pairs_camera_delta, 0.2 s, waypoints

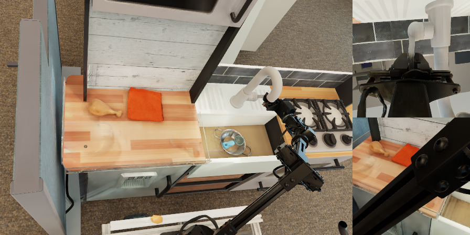R 299 -65 900, -35 -71 61, -89 6 -45, 10. Camera 876, 29 -45 -84

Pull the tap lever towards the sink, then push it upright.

position x=+0 y=-13 z=-1 rotation rx=-8.8 ry=+0.6 rz=-2.7 grip=-7
